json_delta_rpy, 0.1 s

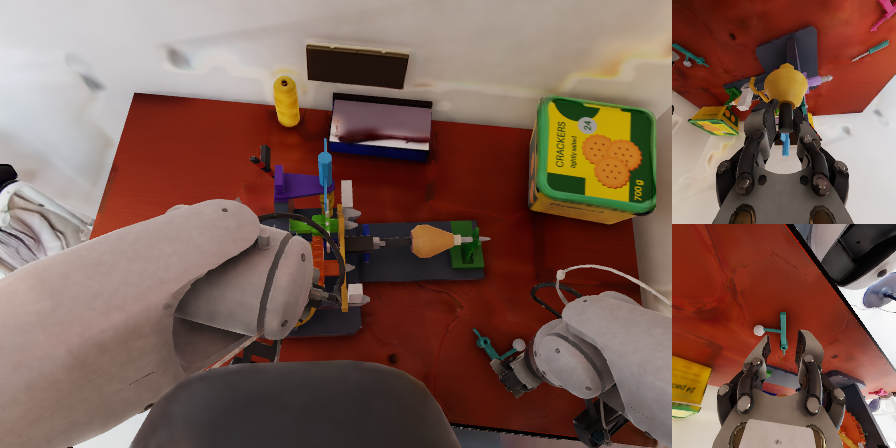R 244 -296 60, -1 1 -100, -58 82 2, 37. L 316 33 272, 20 -7 -98, 26 97 -1, 18. Camera 167 -24 852, 37 0 -93, 0 -100 0

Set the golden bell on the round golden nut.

{"left": {"position": {"x": -0.3, "y": -0.3, "z": -0.8}, "grip": 0.00}}
